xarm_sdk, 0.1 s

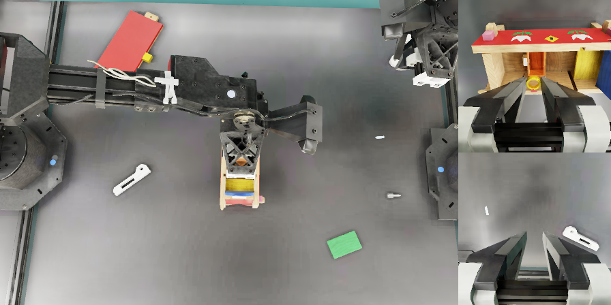R 175 -270 152, -1 21 -98, 100 1 -1, 17. L 21 10 110, 0 1 -100, -100 0 0, 15. Camera -173 14 812, 25 2 -97, 3 -100 -1
right.set_servo_cartesian([174.6, -270.3, 152.1, -179.7, -12.1, 90.3])
right.set_gripper_position(242)
left.set_servo_cartesian([21.4, 9.9, 110.1, 179.8, 0.6, -90.1])
left.set_gripper_position(206)

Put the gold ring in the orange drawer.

right.set_servo_cartesian([174.6, -270.3, 151.9, -179.7, -12.1, 90.3])
right.set_gripper_position(253)
left.set_servo_cartesian([17.3, 8.3, 108.1, 179.8, 0.0, -90.0])
left.set_gripper_position(0)
